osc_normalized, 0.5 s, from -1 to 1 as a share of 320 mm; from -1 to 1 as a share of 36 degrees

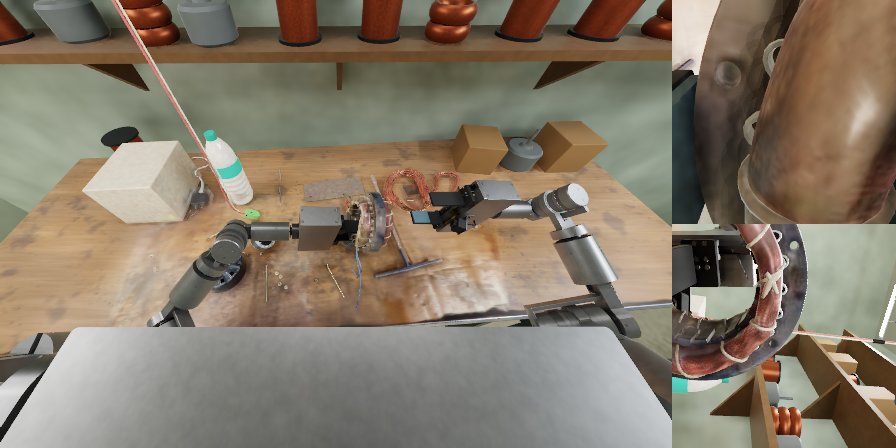R 367 -188 274, -12 98 16, -16 -18 97, 68. L 368 -55 191, 13 -97 -19, -15 -20 97, 35. Base. Head 0 54. Camera 77 1 633, 58 1 -82, 0 -100 -1

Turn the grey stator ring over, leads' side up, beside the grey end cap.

[0.000, 0.000, 0.000, 0.000, 0.000, 0.000, -0.65, 0.000, 0.000, 0.000, 0.000, 0.000, 0.000, 1.00, -0.003, -0.079, 0.000, 0.000, 0.000]
